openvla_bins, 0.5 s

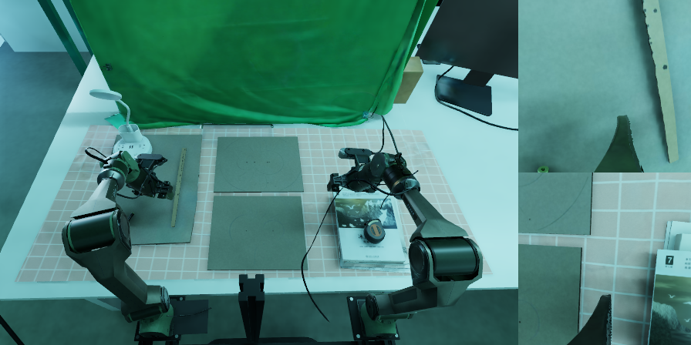R 260 46 909, -21 29 93, 98 4 21, 85. L -312 69 941, 20 41 89, 96 9 -25, 57. Camera 908, 1 -56 -83

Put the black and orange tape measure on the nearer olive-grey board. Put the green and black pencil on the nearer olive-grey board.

152 152 105 125 138 110 231 95 151 112 123 120 153 143
